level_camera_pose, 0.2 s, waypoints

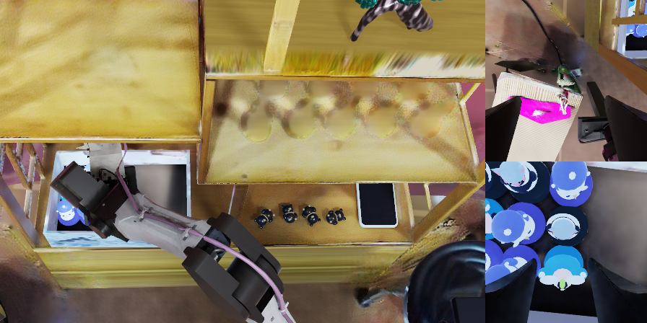R -151 1132 447, -8 78 61, 99 -2 16, 54. L -410 858 376, 2 89 45, 100 -3 1, 87. Camera 1166, 8 90 44, 100 -9 0
R462783362492578561599498516054 L398715344502589545600497501087

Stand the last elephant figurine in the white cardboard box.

R463770360485573566598504517054 L398714344502589545600497501087
